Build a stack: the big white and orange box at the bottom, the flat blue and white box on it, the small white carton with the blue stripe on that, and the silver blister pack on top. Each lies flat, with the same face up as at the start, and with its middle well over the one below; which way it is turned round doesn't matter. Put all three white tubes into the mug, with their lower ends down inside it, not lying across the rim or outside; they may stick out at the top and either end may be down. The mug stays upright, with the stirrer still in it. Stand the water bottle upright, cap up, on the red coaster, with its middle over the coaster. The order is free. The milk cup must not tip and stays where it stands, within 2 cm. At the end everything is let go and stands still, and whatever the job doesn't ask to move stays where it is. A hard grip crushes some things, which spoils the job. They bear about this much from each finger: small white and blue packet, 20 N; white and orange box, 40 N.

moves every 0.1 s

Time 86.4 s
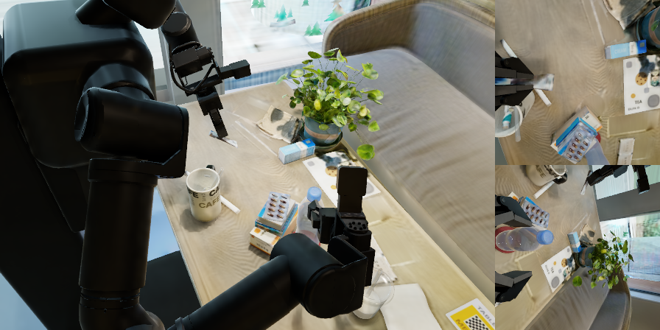C544 R543662388505549587600500494061e463639306 L480676461525596488526481405008e428597538

L462484440502485526500
L466495444501487525500
L471501449500488522500
L478505461499491517500e543521467
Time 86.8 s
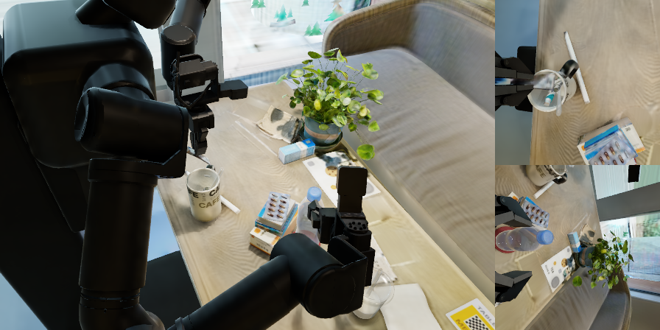C544 R543662388505549587600500494061e463639306 L467674441493599492548497413008e455604527

L484506470499494513500e528518474
L494504486500496506500
L499501494
hold
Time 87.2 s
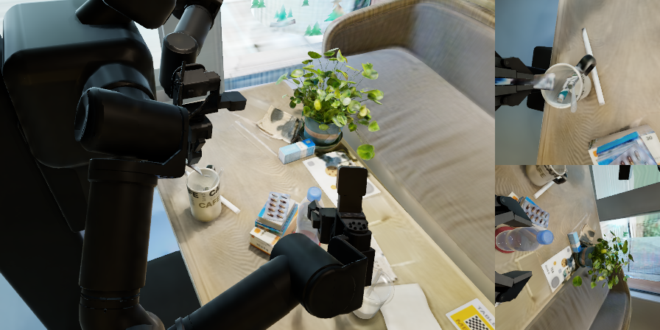C544 R543662388505549587600500494061e463639306 L464675436485599491552500415008e461608521

hold
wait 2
L502511495500488507500
L504521491499476513500
L504533494497472515500
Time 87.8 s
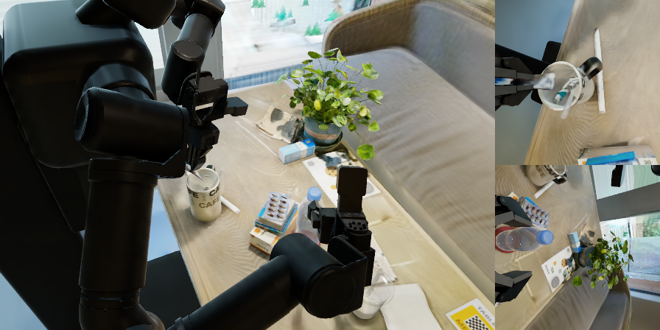C544 R543662388505549587600500494061e463639306 L465681434476596486569507428008e459615520

L504540501497473514500e468548501
L503538507497477512500e462543504
L500533506496482510500
L501524505497487506500
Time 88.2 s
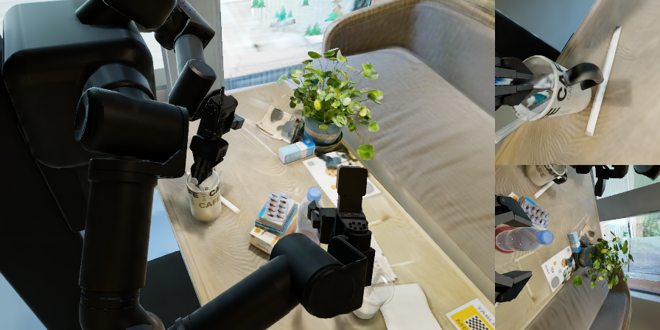C544 R543662388505549587600500494061e463639306 L467694435469592475584515448008e448628521

L501519505498490505500e476521499
L500509502499495503513e481518497
L498503500499497501513
L500499499499499500510
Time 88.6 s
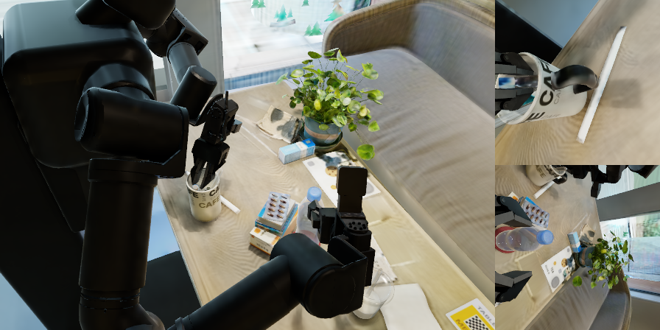C544 R543662388505549587600500494061e463639306 L467698437467590470588518456019e442634520

hold
hold
hold
hold
L502486502
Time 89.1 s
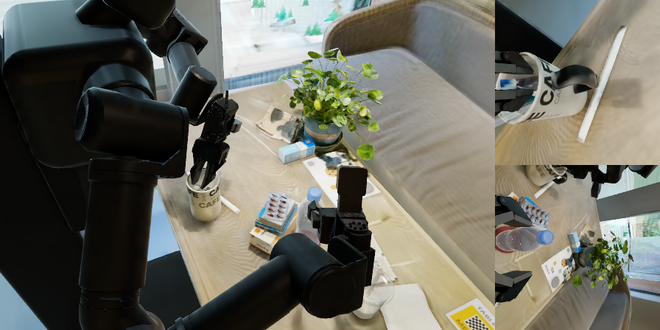C544 R543662388505549587600500494061e463639306 L467697437467589470588518456020e442633521

L504472505
L508458505502502496500
L508452505504504493500
L504458501507508488500
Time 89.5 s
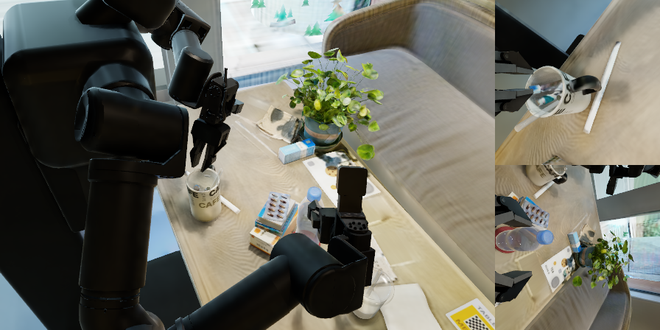C544 R543662388505549587600500494061e463639306 L469682439471592475588515454020e447627522

L500467499510511484500
L494479497509510487500
L494485497506508490500
L496493499503504495500e519479495
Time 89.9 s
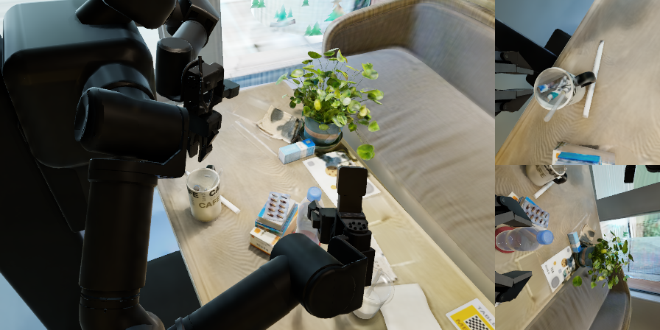C544 R543662388505549587600500494061e463639306 L467674438484598487584506446020e457620519

L498497500e511485499
L501499501
L500500500
hold
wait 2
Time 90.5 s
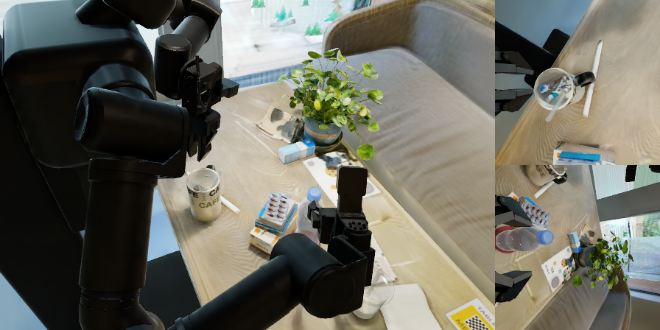C544 R543662388505549587600500494061e463639306 L467674438485598488584506445020e459617519

L500511494499498499486
L500523488497496498486
L497532488497495499491
L497536490497494500500
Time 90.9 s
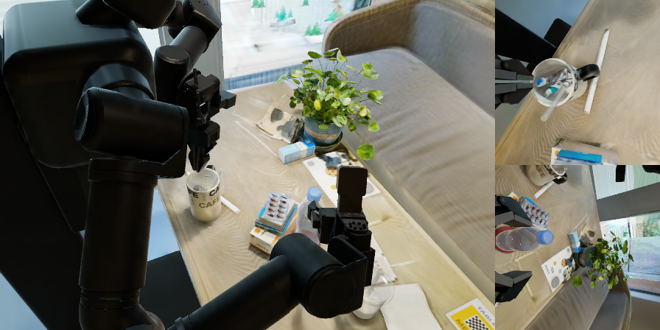C544 R543662388505549587600500494061e463639306 L468683434490598484587501450003e458622517

L497530495498496501500
L497523499
L499512501
L499505501
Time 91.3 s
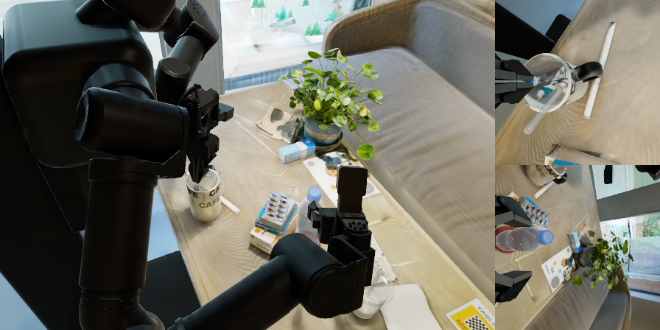C544 R543662388505549587600500494061e463639306 L467690433489598482588501452003e455627516

hold
hold
L501503501
L501505502
L500506502
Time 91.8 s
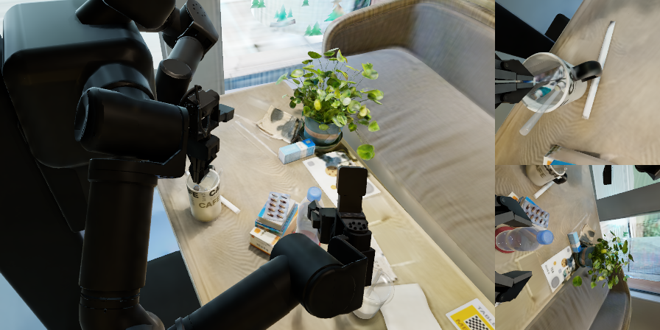C544 R543662388505549587600500494061e463639306 L467691433489598482588501452003e455627517

L500505502
L500505501
L500505502
L499506502
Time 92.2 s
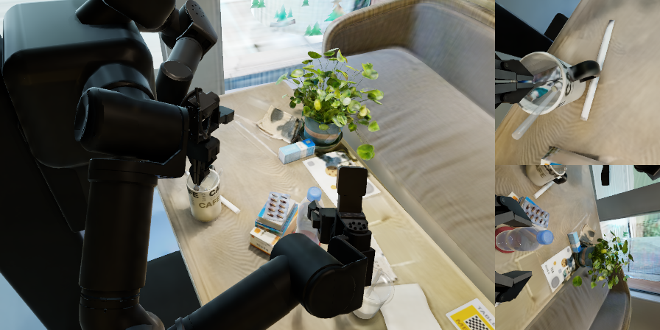C544 R543662388505549587600500494061e463639306 L467693434489598482588501452003e454627517

L500505502
L500505501
L500505501
L500506502
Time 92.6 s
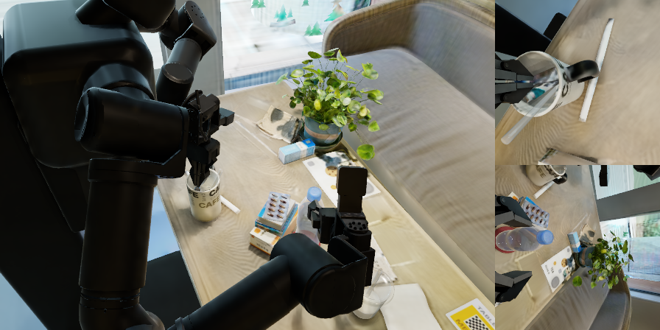C544 R543662388505549587600500494061e463639306 L467695434489598482588501452003e453628517

L500505502
L500505502
L500505501
L499506502
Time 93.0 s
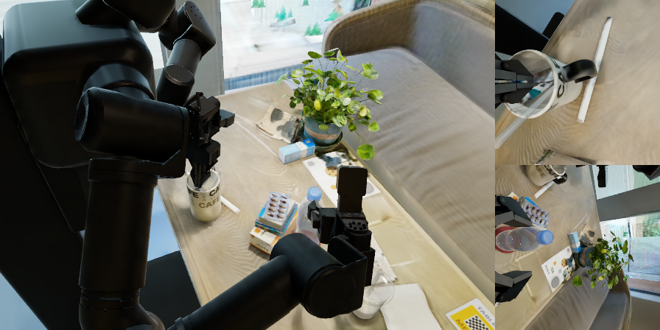C544 R543662388505549587600500494061e463639306 L468697435489598482588501452003e452628518

L499505501
L499505502
L499506502
L499507502
